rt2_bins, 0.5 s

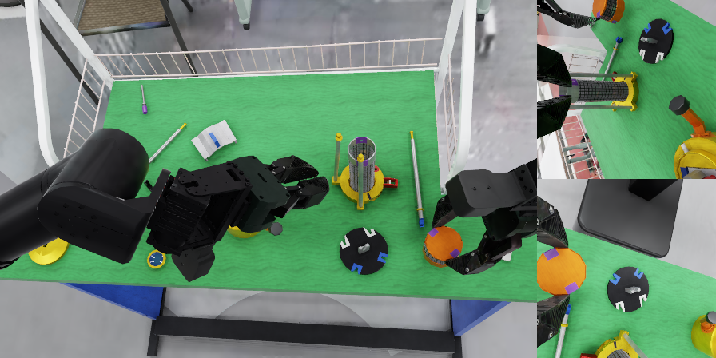R 391 -313 80, -13 48 -87, 96 28 1, 53. L 454 -128 183, 49 -51 -71, 72 70 -1, 12. Camera 160 -200 874, 38 19 -91, 10 -98 -16

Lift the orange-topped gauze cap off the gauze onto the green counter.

0 129 128 117 128 128 128 224 128 128 128 128 128 128 220
